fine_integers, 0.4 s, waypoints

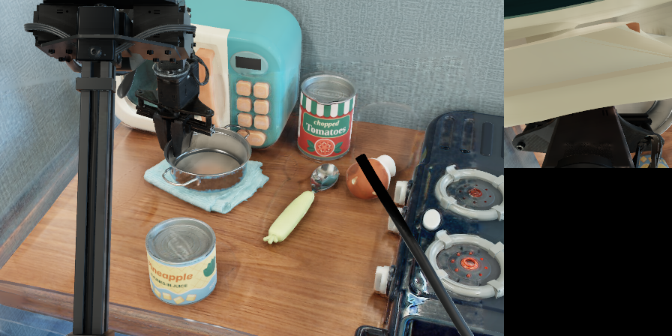R 418 134 43, 0 1 -100, -13 -99 -1, 9. Camera -222 -189 536, 75 27 -60, 34 -94 0
41761,13381,4272,-31280,2070,70,852

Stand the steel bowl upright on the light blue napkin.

41694,13570,3472,-31166,1911,-115,0
